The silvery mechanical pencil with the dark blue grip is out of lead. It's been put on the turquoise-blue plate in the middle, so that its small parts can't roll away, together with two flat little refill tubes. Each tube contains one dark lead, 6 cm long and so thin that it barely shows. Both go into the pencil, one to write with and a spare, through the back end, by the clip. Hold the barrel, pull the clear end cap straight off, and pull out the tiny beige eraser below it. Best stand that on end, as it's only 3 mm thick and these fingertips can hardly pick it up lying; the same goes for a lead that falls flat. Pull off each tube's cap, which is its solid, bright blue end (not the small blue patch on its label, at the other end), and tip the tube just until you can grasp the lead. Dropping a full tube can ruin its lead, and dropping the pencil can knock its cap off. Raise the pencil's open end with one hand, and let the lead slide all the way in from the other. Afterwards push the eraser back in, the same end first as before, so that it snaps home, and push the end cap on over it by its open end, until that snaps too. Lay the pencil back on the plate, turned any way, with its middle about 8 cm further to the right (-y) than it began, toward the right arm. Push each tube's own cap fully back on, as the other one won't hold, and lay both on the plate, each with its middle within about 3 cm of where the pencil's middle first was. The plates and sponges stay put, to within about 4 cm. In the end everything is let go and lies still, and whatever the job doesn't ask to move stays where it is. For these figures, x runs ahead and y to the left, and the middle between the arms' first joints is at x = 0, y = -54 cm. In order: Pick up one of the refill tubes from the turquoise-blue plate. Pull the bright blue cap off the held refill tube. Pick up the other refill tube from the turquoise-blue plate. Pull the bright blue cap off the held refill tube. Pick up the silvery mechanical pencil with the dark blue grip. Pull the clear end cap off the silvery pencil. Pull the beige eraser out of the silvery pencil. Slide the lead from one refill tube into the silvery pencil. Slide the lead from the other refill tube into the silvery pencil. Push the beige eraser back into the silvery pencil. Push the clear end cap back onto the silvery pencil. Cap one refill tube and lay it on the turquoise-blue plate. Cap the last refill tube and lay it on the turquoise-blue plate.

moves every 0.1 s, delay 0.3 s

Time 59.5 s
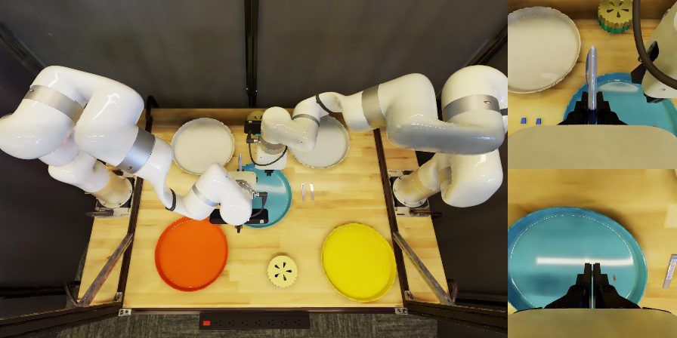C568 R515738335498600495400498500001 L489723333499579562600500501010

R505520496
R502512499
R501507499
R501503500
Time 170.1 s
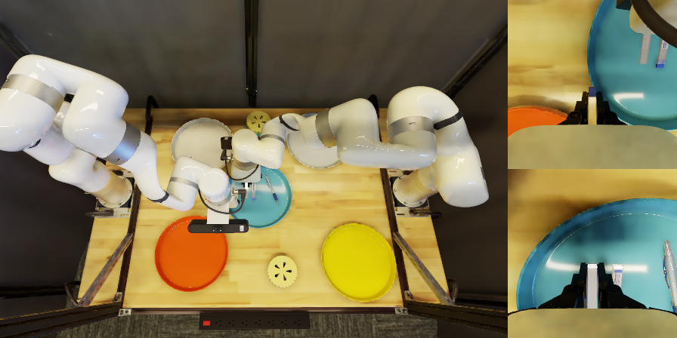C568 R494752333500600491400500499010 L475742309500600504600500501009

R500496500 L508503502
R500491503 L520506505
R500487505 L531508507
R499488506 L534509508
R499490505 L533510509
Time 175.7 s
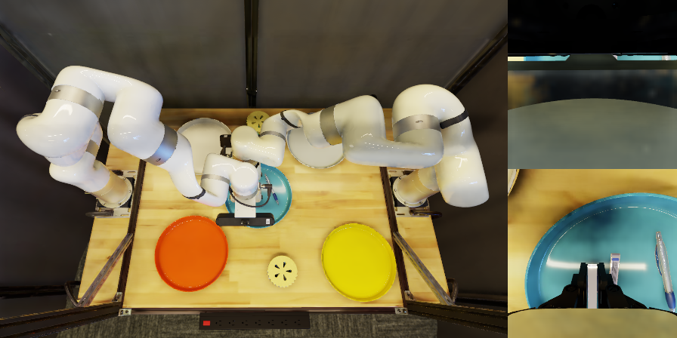C568 R494747333500600490400500499010 L494747315500600504600500501009

R500500498
hold
hold
hold
hold
hold
R500500499
hold
hold
hold
hold
hold
R500500500
hold
hold
hold
hold
R500500501
hold
hold
hold
hold
hold
R500500501
R500500502
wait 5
R500500501
hold
hold
hold
hold
R500500499
R500500497
R500500497
hold
hold
hold
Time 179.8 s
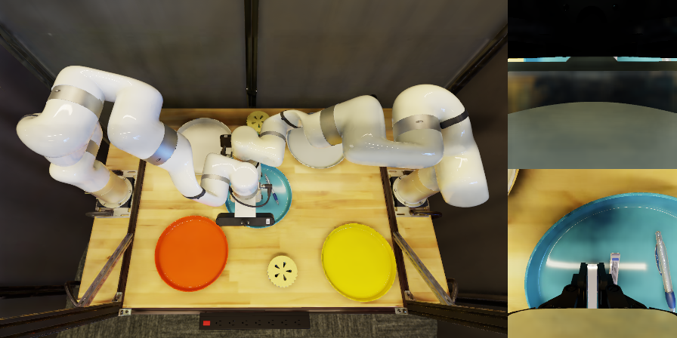C568 R494747332500600490400500499010 L494747315500600504600500501009

hold
R501500498
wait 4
L500500501500500500514
L500500501500500500511
L500500501500500500508
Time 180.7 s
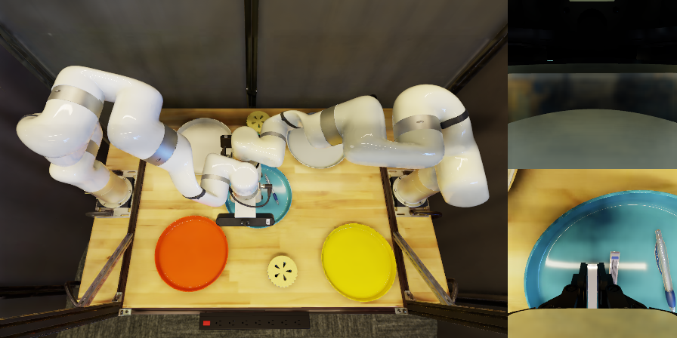C568 R494747332500600491400500499010 L494747314500600504600500501009

hold
hold
hold
hold
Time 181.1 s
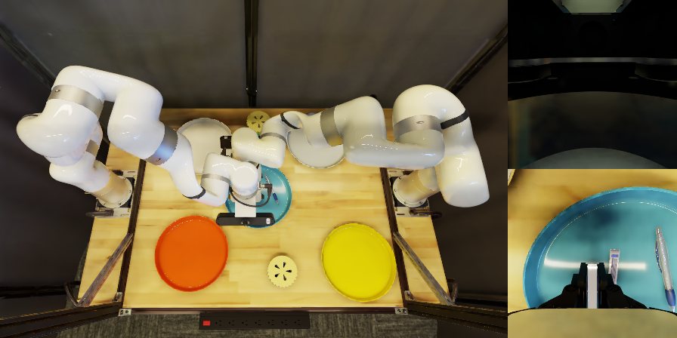C568 R494747332500600490400500499010 L494747315500600504600500501019

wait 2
L500500497
L499499494
L493492490
L487485489
R500502502 L477474493500500499540
R500505503 L467466498500500500540
R500509504 L460461504500500500530
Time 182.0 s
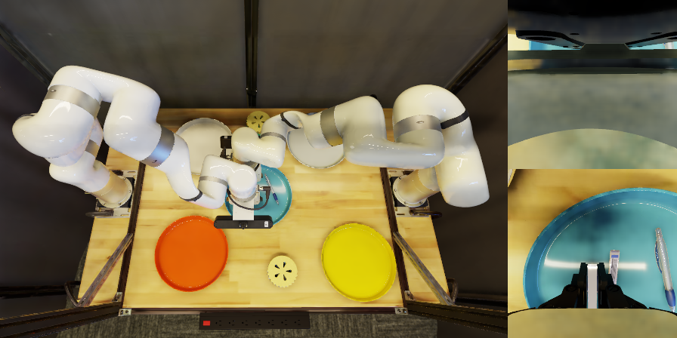C568 R494747332500600490400500499010 L491744311500600504600500501019

R500512504 L457461508500499499511
R500510503 L456463510
R500507502 L458464510
R500504501 L465469508
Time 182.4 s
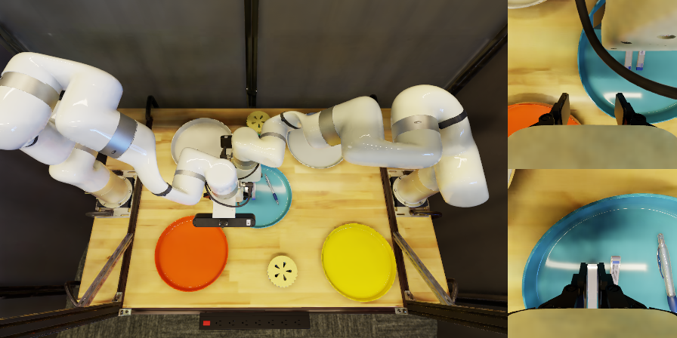C568 R494750333500600491400500499010 L474730313499600504600501501059

R500502500 L471474507
L482483504
L492490502
L496497501
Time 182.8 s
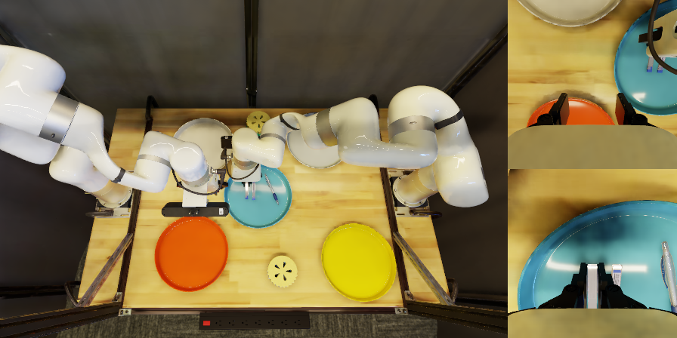C568 R494752334500600491400500499010 L458717316499600504600501502059

hold
hold
hold
hold
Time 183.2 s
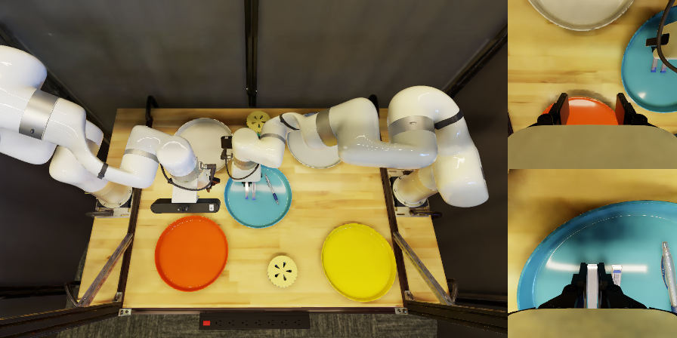C568 R494752334500600491400500499010 L456715317500600504600500502059

R500500500500500500514
R500500500500500500509
R500500500500500500506
hold
hold
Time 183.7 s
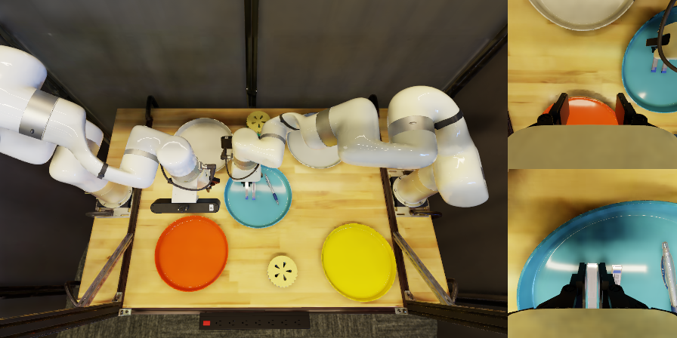C568 R494752334500600490400500499018 L456715317500600504600500502059

hold
R500499500
R500497500
R500489500
R500481500
R507472502500500501540
R515467503500500501540
R532467506500500500530
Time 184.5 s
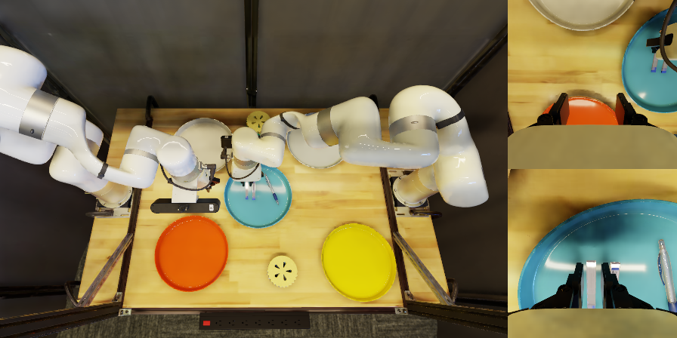C568 R494748334500600490400500499018 L456715317500600504600500502059

R545470508500500500511
R554472509
R557473508
R558473509
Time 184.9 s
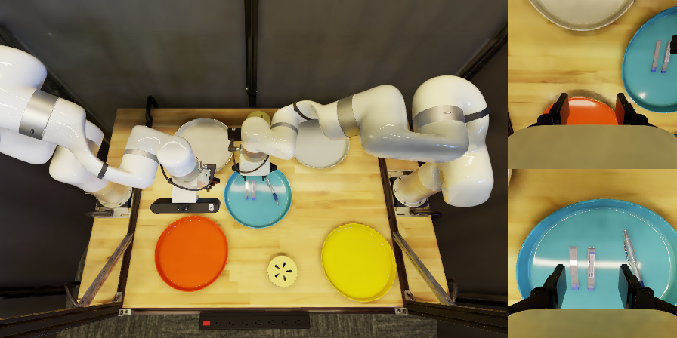C568 R506736336500600490400500498059 L456715317500600504600500502059

R557472509
R556472509
R555474508
R547477507
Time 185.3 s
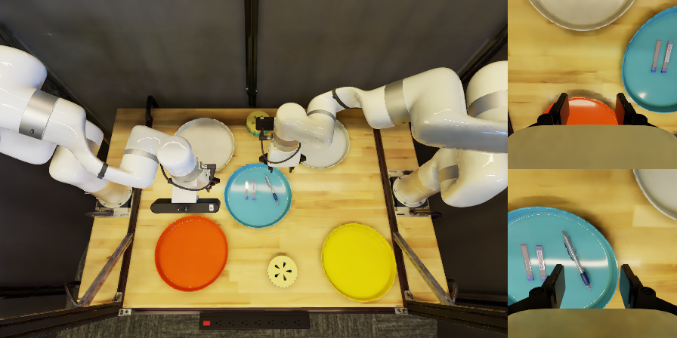C568 R530725339500600490400500498059 L456715317500600504600500502059

R538480506
R524488504
R513493503
R506497501
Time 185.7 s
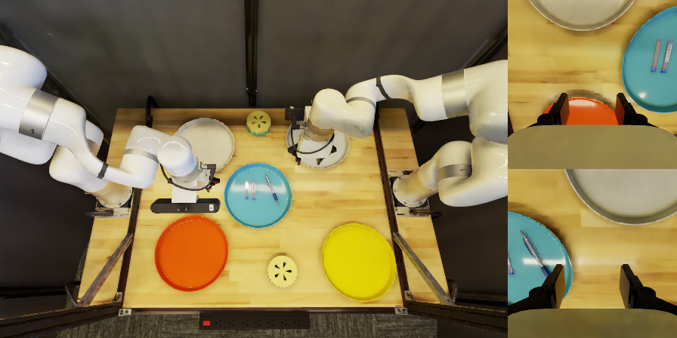C568 R550716342500600490400500498059 L456715317500600504600500502059

R502499500
hold
hold
hold
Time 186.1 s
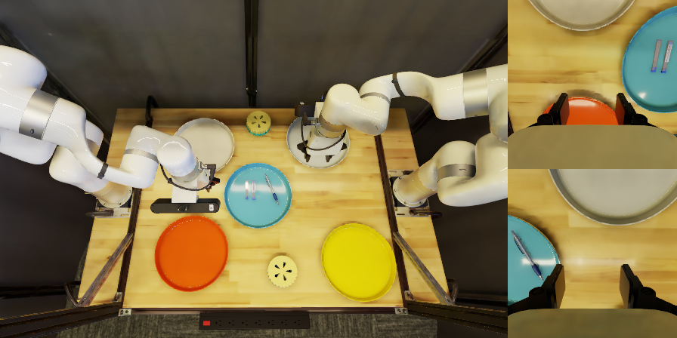C568 R553714343500600490400500499059 L456715317500600504600500502059

hold
hold
hold
hold
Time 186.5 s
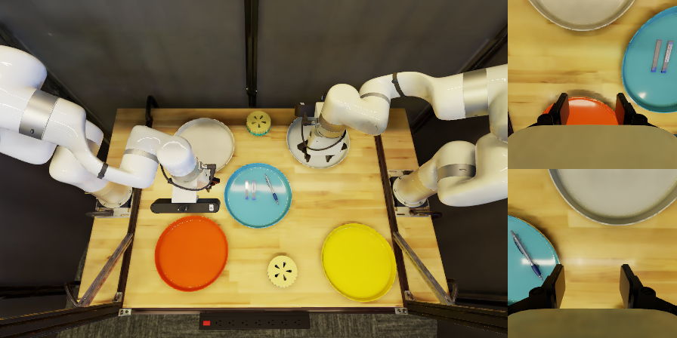C568 R553715343500600490400500499059 L456715317500600504600500502059

hold
hold
hold
hold
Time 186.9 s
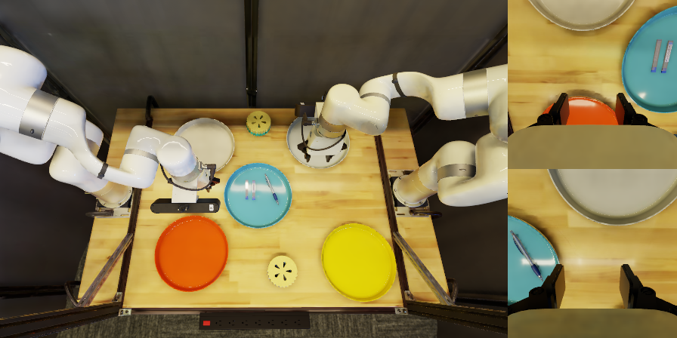C568 R553715343500600490400500499059 L456715317500600504600500502059

hold
hold
hold
hold
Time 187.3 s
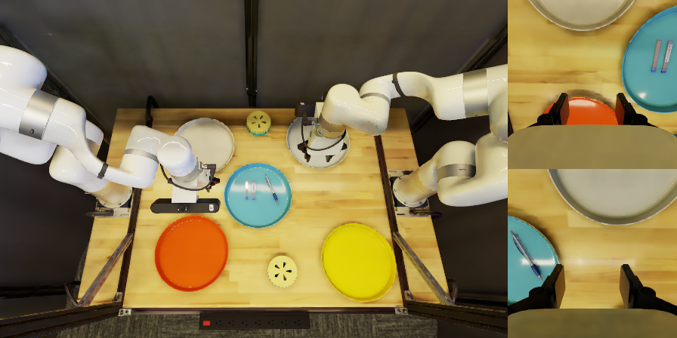C568 R553715343500600490400500499059 L456715317500600504600500502059

done
